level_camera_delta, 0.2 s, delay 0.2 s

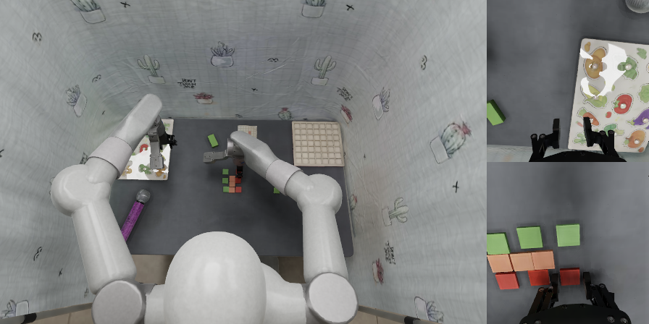R -2 1210 422, -1 100 0, 2 0 100, 31. L -293 1080 480, 0 100 0, -99 0 -13, 31. Camera 1223, 1 93 36, 100 -1 0

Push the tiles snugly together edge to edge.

R498487500500499500499 L500500500500500500499
